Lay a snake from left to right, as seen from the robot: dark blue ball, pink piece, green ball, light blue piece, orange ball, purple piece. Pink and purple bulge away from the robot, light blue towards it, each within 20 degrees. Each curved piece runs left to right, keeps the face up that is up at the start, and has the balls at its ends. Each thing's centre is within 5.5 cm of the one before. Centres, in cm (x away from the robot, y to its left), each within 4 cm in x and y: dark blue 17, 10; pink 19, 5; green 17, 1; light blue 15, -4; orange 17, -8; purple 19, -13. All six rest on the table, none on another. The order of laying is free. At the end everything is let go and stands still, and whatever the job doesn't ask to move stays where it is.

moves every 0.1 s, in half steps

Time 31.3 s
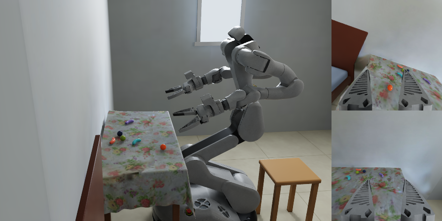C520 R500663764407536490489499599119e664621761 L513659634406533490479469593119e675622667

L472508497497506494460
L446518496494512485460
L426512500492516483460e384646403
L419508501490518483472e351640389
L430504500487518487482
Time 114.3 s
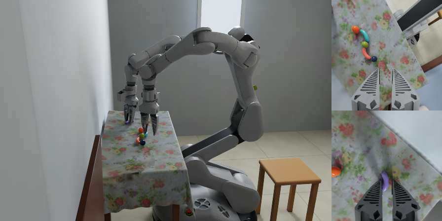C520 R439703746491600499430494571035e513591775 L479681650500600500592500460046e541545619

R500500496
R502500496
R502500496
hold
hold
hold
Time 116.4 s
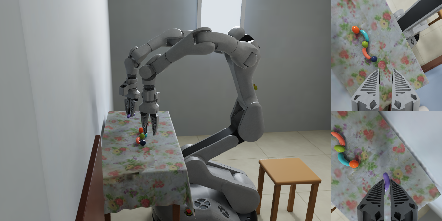C520 R443690740493600497415496553019e513580778 L479681650500600500592500460046e541545619

R521480452500460500500
R526488448500460500500
R526494446498460500500
R528500447498458500500
R528504449498458500500
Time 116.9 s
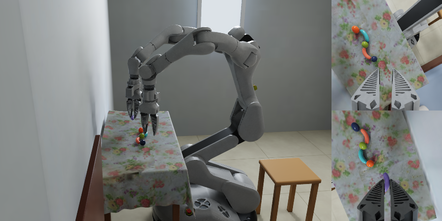C520 R449689728495600495402496521019e513574778 L479681650500600500592500460046e541545619

R527508451498462500500
R522510460500468500500
R520510468500474500500
R515512477500478500500
R512514485500480500500
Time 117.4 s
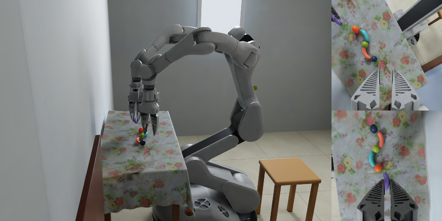C520 R453691720496600493400496498019e513573776 L479681650500600500592500460046e541545619

R509514489498482500500
R509512493498488500500
R506512499
R502514502
R500516502
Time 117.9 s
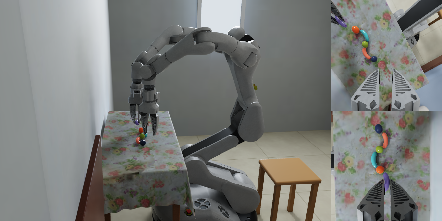C520 R454694718497600492401496491019e513574776 L479681650500600500592500460046e541545619

R500516502
R500514502
R500510502
R498506500
R498504500
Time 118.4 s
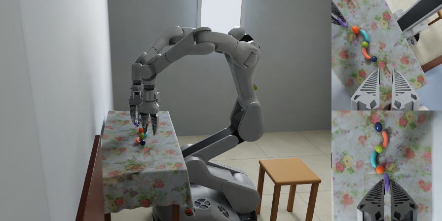C520 R454695718497600492401496491019e513576776 L479681650500600500592500460046e541545619

R500504502
hold
hold
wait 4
R498512498502496500509
R498520498502492500500
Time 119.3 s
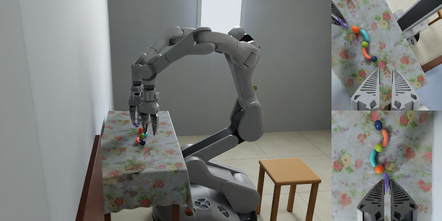C520 R454697718496600492401495488019e513576776 L479681650500600500592500460046e541545619

R502516496
R504514498
R502514500
R500514500
R500510498
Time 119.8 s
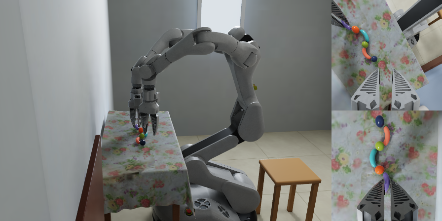C520 R454701718497600492401496487019e513579775 L479681650500600500592500460046e541545619

R500510498
R498510500
R498508500
R500506500
R500504500
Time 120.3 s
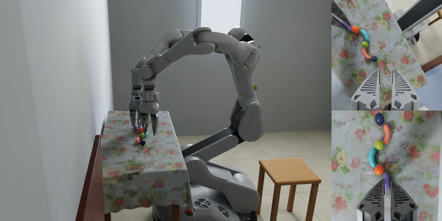C520 R454703718497600492401496487019e512580775 L479681650500600500592500460046e541545619

hold
hold
hold
hold
R498500500500500500529
R498500500500500500529
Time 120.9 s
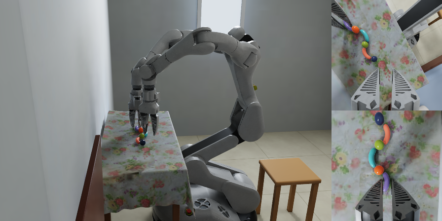C520 R454703718497600492401496487038e512580775 L479681650500600500592500460046e541545619

R500500498500500500517
hold
hold
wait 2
R502492500
R502482502
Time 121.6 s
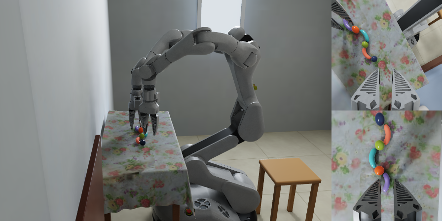C520 R454703718497600492401496486047e512580775 L479681650500600500592500460046e541545619

R500464504
R499450506
R510420515
R522396524
R527392533
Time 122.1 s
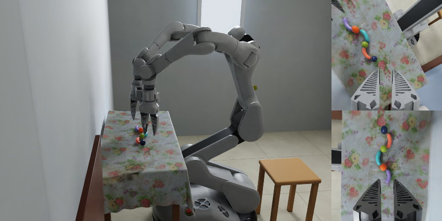C520 R458686721497600493401496485047e515569780 L479681650500600500592500460046e541545619

R530398537e530440562
R518438524e520470542
R503474510
R500494504
R500496502
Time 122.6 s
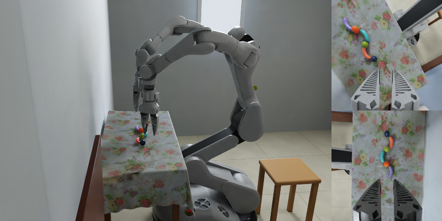C520 R461676724497600492401496486047e518562787 L479681650500600500592500460046e541545619

hold
hold
hold
hold
hold
